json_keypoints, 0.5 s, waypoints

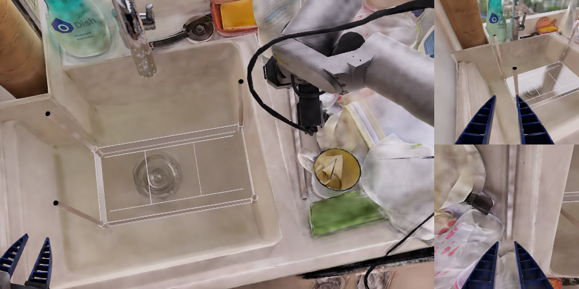R 517 -193 42, 10 -10 -99, 8 99 -9, 23. L 295 293 119, 85 -31 -42, -34 -94 1, 31. Camera 188 22 910, 26 -5 -96, -19 -98 0
{"right": {"points": [504.5, -180.8, 161.0, 515.2, -214.1, 44.2, 518.9, -171.3, 40.2]}, "left": {"points": [192.8, 330.5, 170.0, 286.1, 269.1, 119.4, 303.4, 316.5, 118.9]}}

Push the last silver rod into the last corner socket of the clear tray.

{"right": {"points": [511.3, -171.5, 112.5, 522.2, -207.2, -3.5, 527.6, -165.4, -8.1]}, "left": {"points": [192.8, 330.4, 170.0, 286.1, 268.8, 119.5, 303.5, 316.6, 119.0]}}
